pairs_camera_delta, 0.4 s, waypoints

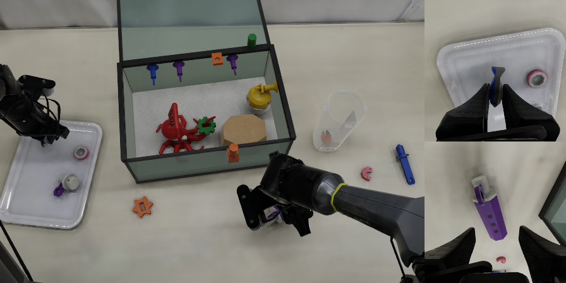R 160 114 791, 25 27 93, -29 -90 34, 58. L -379 -12 882, 3 42 91, 95 27 -15, 17. Camera 852, -1 -40 -92

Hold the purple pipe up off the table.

R: position x=-11 y=+25 z=+14 rotation rx=-3.4 ry=-1.5 rz=-13.8 grip=+1 | L: position x=+0 y=+0 z=+0 grip=-17
